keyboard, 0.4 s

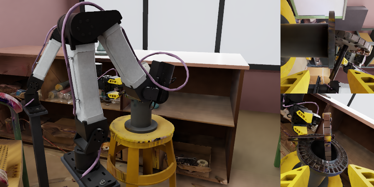R 22 233 848, -21 13 97, 88 -41 25, 50. L -99 299 1046, 79 4 -61, 5 -100 -1, 50. Camera 453, 0 29 96, 100 0 0

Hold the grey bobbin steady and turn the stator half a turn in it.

R> a8 f7 w36 i2 q1 j1 x1 L> d26 r1 s25 x1
